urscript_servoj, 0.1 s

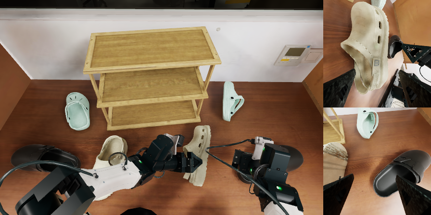R joints -15 47 29 -28 0 -2, 253 -309 130, 68 -17 -71, -22 -97 3, 93. L joints -45 93 39 17 23 -46, 243 -93 101, 25 -81 -53, -30 -59 75, 93. Camera -11 9 786, 59 1 -80, 2 -100 0
servoj([-0.2589, 0.8174, 0.5045, -0.4865, -0.0047, -0.0344]) # right
rq_move(0) # right
servoj([-0.7870, 1.6146, 0.6858, 0.3002, 0.3979, -0.8107]) # left
rq_move(0) # left

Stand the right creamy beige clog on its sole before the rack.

servoj([-0.8465, 1.7086, 0.7228, 0.3907, 0.2794, -0.8828]) # left
